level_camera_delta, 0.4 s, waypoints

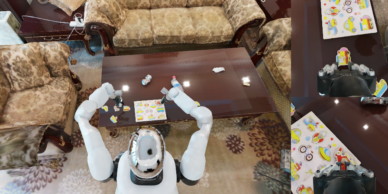R 128 1394 741, -31 92 23, 59 0 80, 11. L -215 1373 697, 31 95 0, -2 0 -100, 30. Camera 1929, -1 87 50, 100 1 0

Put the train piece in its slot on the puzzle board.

R499505499500499500489 L503511500500501501501
